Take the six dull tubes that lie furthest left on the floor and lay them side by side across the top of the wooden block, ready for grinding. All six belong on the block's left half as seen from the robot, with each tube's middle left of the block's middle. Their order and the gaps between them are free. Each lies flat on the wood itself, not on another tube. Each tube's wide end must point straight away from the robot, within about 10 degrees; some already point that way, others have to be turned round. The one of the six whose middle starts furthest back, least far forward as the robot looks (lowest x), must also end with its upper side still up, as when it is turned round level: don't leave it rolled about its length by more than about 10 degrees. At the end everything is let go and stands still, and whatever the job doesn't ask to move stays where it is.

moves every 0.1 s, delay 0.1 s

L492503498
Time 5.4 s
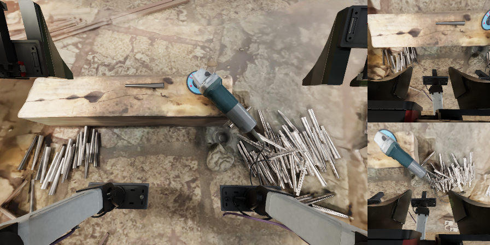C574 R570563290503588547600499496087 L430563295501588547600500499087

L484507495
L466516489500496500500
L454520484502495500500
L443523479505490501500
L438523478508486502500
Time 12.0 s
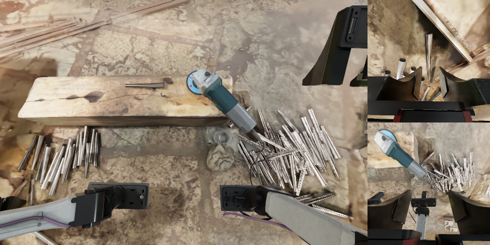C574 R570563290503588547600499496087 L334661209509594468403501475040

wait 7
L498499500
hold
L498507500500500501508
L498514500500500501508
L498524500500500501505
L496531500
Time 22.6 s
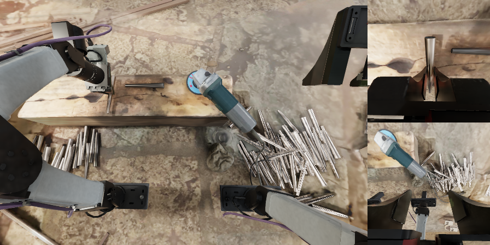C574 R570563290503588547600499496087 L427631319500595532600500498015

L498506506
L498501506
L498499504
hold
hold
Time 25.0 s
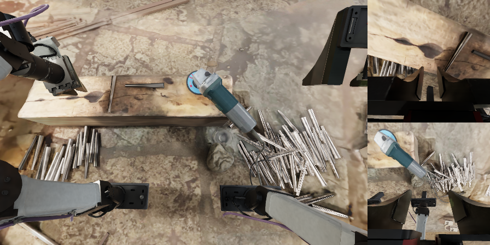C574 R570563290503588547600499496087 L401617308487594531588497547032

L439505442494440498500
L439506444495439498500
L442511446494438497505
L443516449494438495505
L442517453495438495500
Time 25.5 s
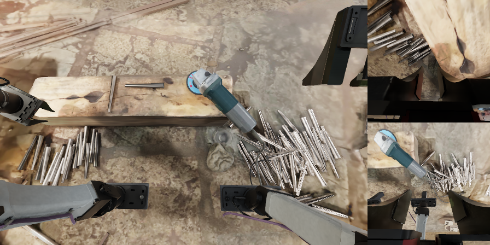C574 R570563290503588547600499496087 L374622287476596512531496595036

L441514456496438497500
L441515457496438497500
L441518458497437496500
L440525458497437495500
L441529458497437494500
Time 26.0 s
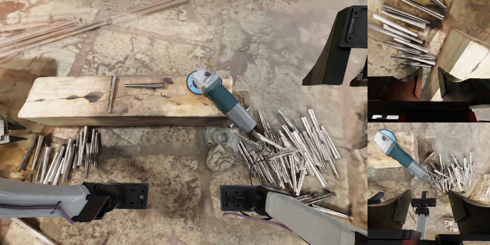C574 R570563290503588547600499496087 L346632272479598495456495590036

L443535462497439494500
L445540466498440494500
L454545475498446494500
L462548482497452493500
L483543489497465493500
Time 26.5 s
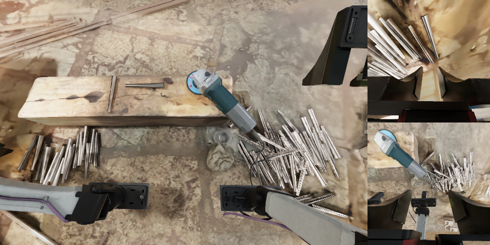C574 R570563290503588547600499496087 L317650262488599488409493541036

L498536493496476493500
L513524494496485492500
L510514496496491494500
L510507496496494496500
L510503497496496496500
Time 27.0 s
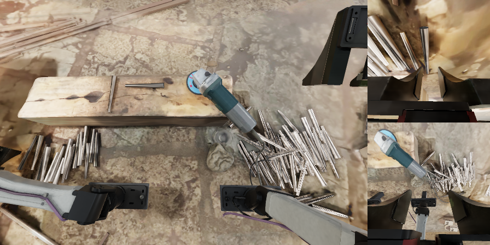C574 R570563290503588547600499496087 L314661261493599487403496524036

L511502496496497496500
L511502496496497495500
L511502496496497495500
L511502496496497495500
L510502496496498496500
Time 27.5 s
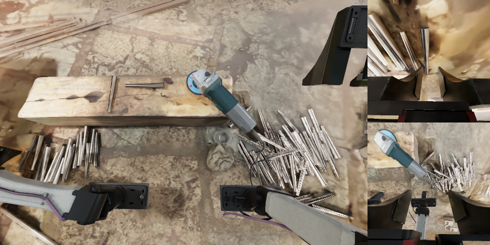C574 R570563290503588547600499496087 L315661261494599487402497522036

L508501496497499497500
L505501497497500498500
L504501498
L502501500
hold
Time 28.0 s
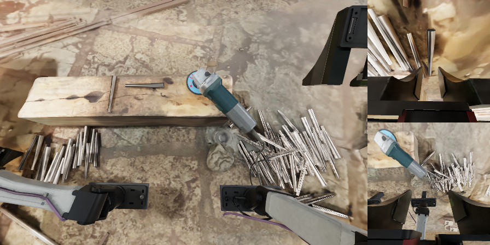C574 R570563290503588547600499496087 L317661259497599483402501520036

hold
L499499502
L498499501
hold
hold
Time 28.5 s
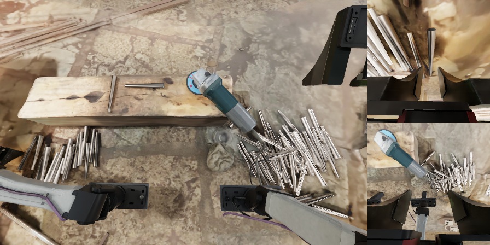C574 R570563290503588547600499496087 L317661260497599483402501521036

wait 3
L501507500
L501514500
L501524500
L500533500
L499534500
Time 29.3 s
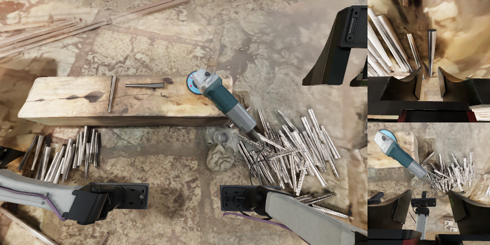C574 R570563290503588547600499496087 L318665259499598483402503521036

L497529501
L494520501501500503500
L492514502502500504500
L493510502501500504500
L493507502501500504500
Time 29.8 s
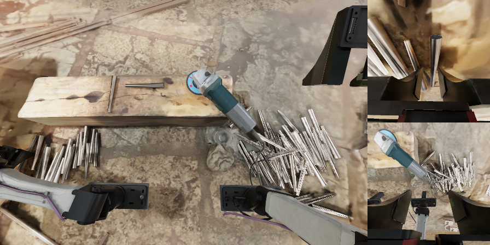C574 R570563290503588547600499496087 L318672259500598482402503521036

L495506501501500503500
L496506501
L496506501
L496506501
L497504501
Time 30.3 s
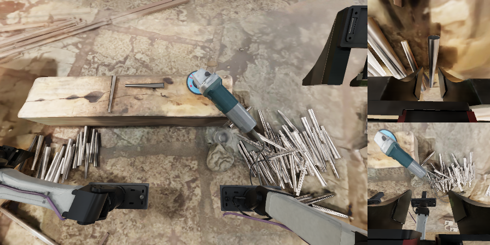C574 R570563290503588547600499496087 L318673259498598483402502521036

L498503500
L498503500
L498503500
L498503500
L498503500
L498503500
L498503500
L498503500
L498503500
L498503500
L498503500501500501464
L498503500501500501464
L502502499500500499481
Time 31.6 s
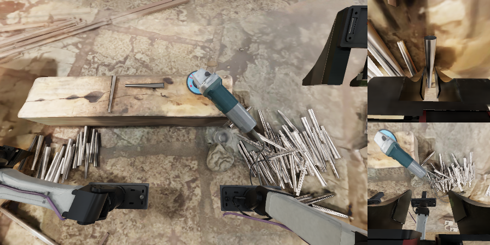C574 R570563290503588547600499496087 L316673260496599483402500520015

L503502499500500499486
L502499499500500499486
L501495500500500499486
L500487500
L500479500
L500468500
L501457499
L500450500
L497443501
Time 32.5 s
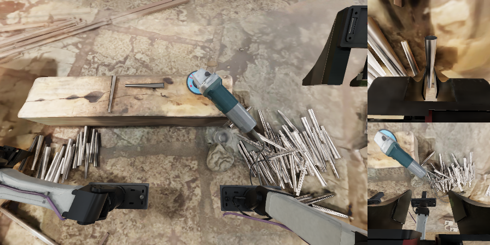C574 R570563290503588547600499496087 L319673259500598482402504520015

L493443502501500503490
L489446503502500505490
L488451503502500505490
L490456503502500505490
L491458503502500505490
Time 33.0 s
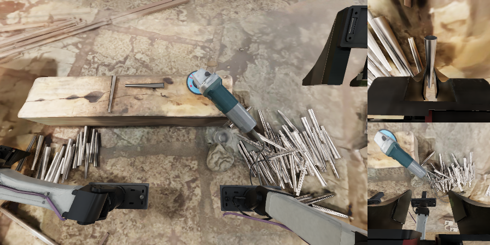C574 R570563290503588547600499496087 L320669259501598482402505520015

L490459503502500505490
L491463502502500504490
L494474502501500503490
L498488501
L502499500
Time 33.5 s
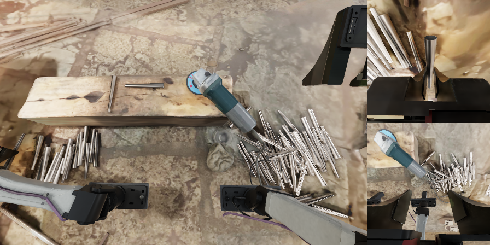C574 R570563290503588547600499496087 L316658260496599483402500520015

L503504499
L501504499
L501504500
L501504500
L501504500
L501504500
L501504500
L501504500
L501504500
L500503500
L499502500
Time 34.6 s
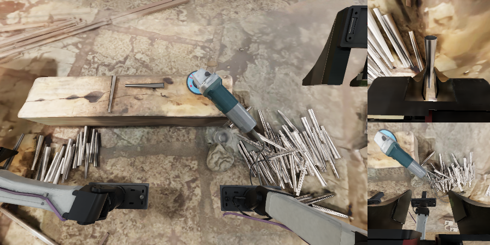C574 R570563290503588547600499496087 L317658259498599483402501520015

L499502501
L499502501
L503494500500504500490
L507486499500508500490
L519466500501520501490
L523442504502530504490
L530425515504543507490
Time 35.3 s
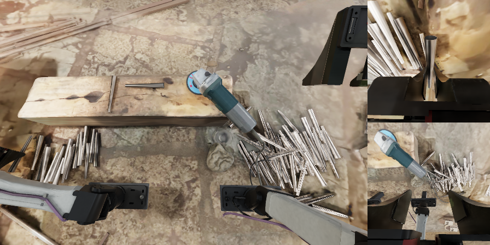C574 R570563290503588547600499496087 L328656257504598481406510532015

L532421526505553509490
L543436535504560507490
L549451539503562505490
L551465540503563503490
L549471540503563503490
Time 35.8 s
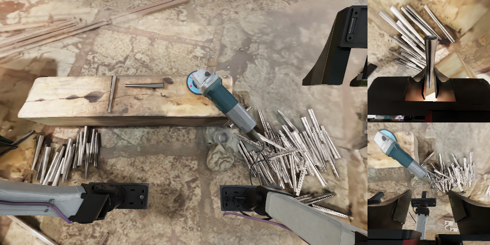C574 R570563290503588547600499496087 L348631267489599488447504585015

L547474542504563503490
L547476543504563504490
L547479546505562504490
L548482547505562503490
L548486549505561503490
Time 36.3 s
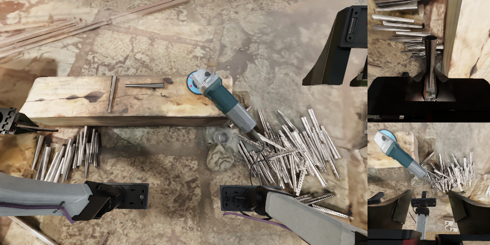C574 R570563290503588547600499496087 L371623282486599500522503597015

L550488550505561502490
L553492552505561502490
L555494554505561501490
L558498557506560501490
L559501560506559500490
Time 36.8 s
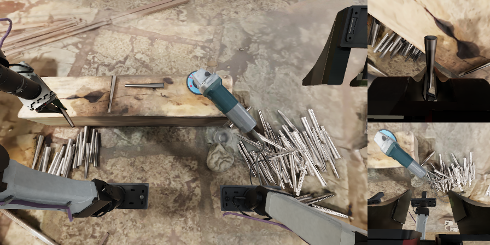C574 R570563290503588547600499496087 L395622301492599510584502554015

L554509560506553500490
L548518560506547500490
L529529543505532500490
L513534529504519499490
L501528519505510499490
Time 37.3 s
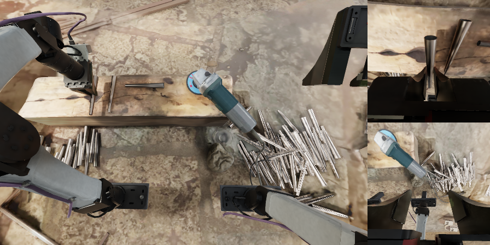C574 R570563290503588547600499496087 L414627316500599515600500502015

L497526513504505500490
L498520510503503499490
L498515510503502499490
L498512510
L499511508
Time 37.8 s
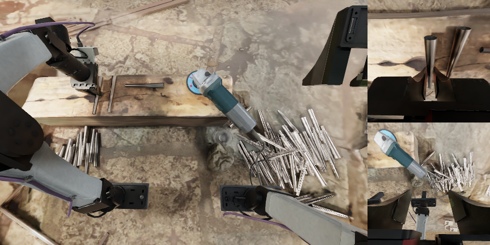C574 R570563290503588547600499496087 L414631318499599517600501498015

L499511507
L500511506
L500509505
L500506503
L499502503
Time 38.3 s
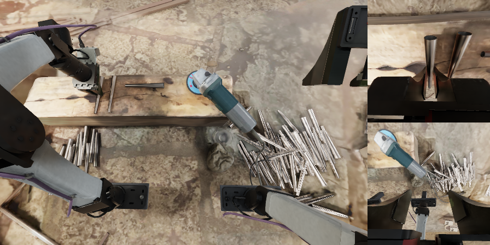C574 R570563290503588547600499496087 L414634319500598517600500498015

L499501502
L499501502
L499501502
L499501502
L499501502
L500501502
L499501502
L499500502
L500500502
L500499501500500500518
L500498500500500500518
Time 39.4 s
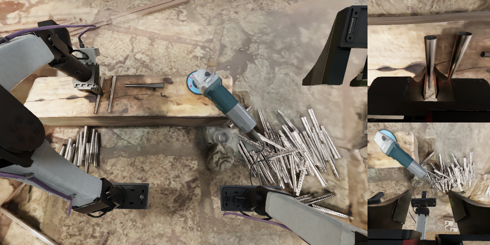C574 R570563290503588547600499496087 L414634319501598518600499497016

L500497500500500500516
L504496498
L504493497
L504491497
L504485498
L504479498
L504462497
L504448496
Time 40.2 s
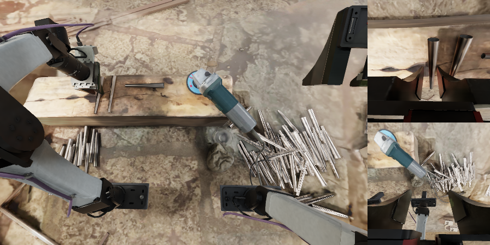C574 R570563290503588547600499496087 L412632322500598521600501498032

L490445477498500499500
L476446457497500499500
L458460437497500499500
L449470428498500499500
L449486425498503498500
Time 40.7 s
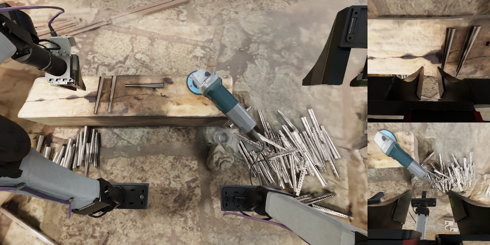C574 R570563290503588547600499496087 L397620313498597524600502501032

L452495430499505498500
L453499437501507498500
L452498444503508499500
L450499449505508501500
L449504453505508501500
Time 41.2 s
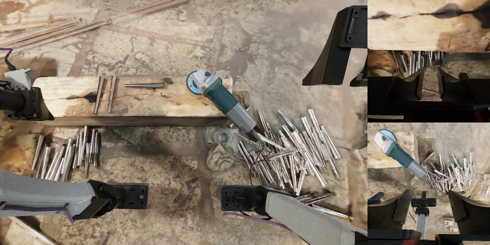C574 R570563290503588547600499496087 L372624286500597524600499503032

L449513454505508500500
L449522456504508498500
L446525462504508499500
L443523467505508500500
L445528473505507501500
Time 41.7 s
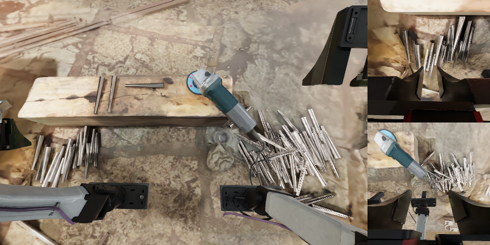C574 R570563290503588547600499496087 L347636266501596528600499501032

L446533476505507500500
L457539484504506499500
L464541493504505499500
L482533501503504498500
L491524505502503499500
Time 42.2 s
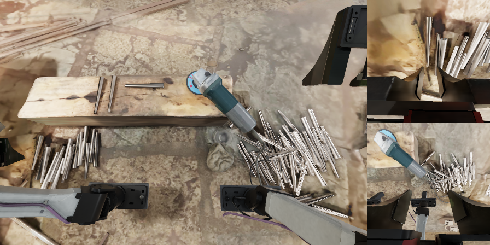C574 R570563290503588547600499496087 L327657258501595532600500497032

L499512506502502499500
L500505506
L502499506
L505497505
L507497504500501496500
